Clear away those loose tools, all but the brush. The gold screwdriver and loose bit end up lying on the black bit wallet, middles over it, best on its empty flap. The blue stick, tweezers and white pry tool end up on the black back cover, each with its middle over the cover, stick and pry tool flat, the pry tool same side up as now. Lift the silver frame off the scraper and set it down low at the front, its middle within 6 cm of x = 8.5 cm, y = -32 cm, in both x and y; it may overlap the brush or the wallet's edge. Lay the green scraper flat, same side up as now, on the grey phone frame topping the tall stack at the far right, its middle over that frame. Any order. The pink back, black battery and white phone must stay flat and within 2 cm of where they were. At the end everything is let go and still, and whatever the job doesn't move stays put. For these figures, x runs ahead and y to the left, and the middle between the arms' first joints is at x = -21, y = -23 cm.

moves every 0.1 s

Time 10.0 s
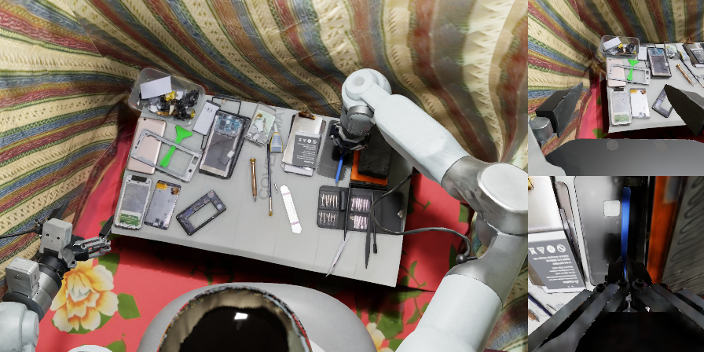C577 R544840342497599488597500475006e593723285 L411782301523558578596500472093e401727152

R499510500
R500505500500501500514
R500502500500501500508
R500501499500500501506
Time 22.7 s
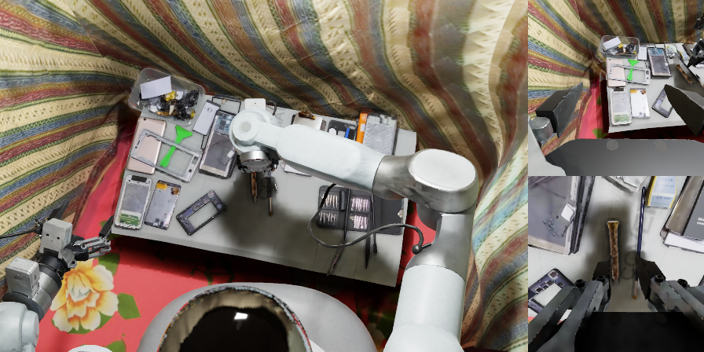C577 R493833329500600500600500503027e571728294 L411782301523558578596500472093e401727152

R495506498
R495506497500498500500
R495507497
R494507497
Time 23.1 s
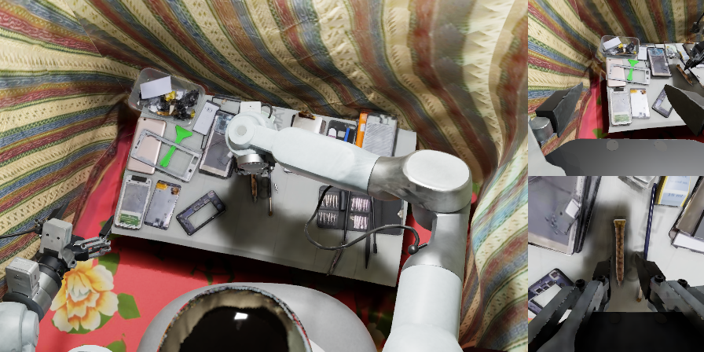C577 R491835329500600501600500505027e569729294 L411782301523558578596500472093e401727152

R496504498
R499502499
hold
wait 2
R500504500
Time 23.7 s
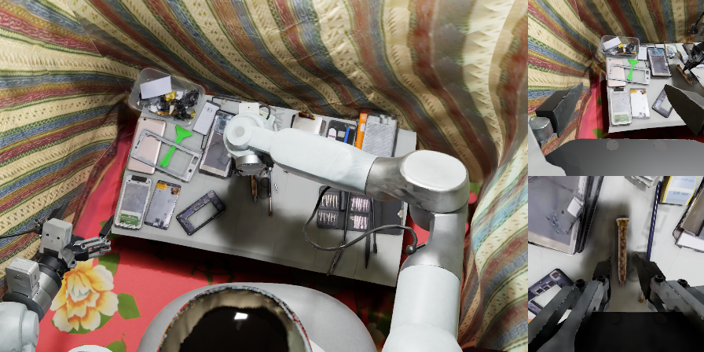C577 R490836328500600500600500505027e568730294 L411782301523558578596500472093e401727152

R500507501
R499508502
R499507502
R499507502
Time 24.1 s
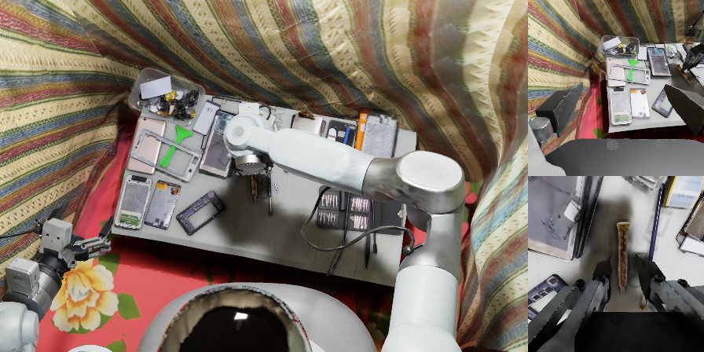C577 R490839329500600501600500505027e567731294 L411782301523558578596500472093e401727152

R500508502499499500500
R500507502
R500506502
R499506500
